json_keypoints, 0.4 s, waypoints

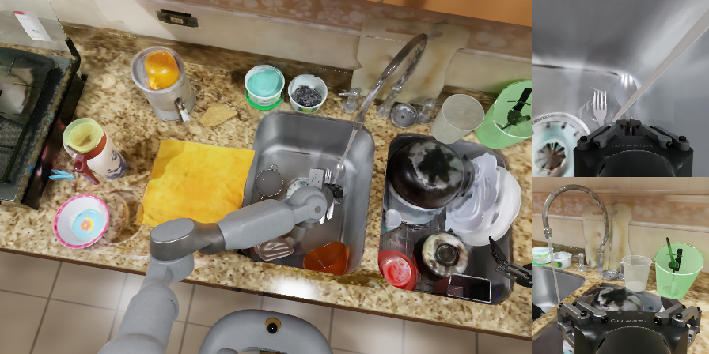R 418 -474 423, 90 34 -29, 36 -93 2, 102. L 593 -132 58, 51 -34 -79, -10 -93 34, 7. Camera 162 33 1265, 33 5 -94, 16 -99 0
{"right": {"points": [311.0, -514.7, 457.3, 396.5, -417.0, 421.9, 440.4, -530.6, 423.8]}, "left": {"points": [531.5, -90.5, 152.9, 591.2, -144.4, 62.8, 594.0, -118.9, 53.5]}}

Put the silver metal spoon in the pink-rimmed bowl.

{"left": {"points": [539.0, 38.7, 244.7, 592.5, -46.7, 178.7, 597.4, -31.8, 166.4]}}
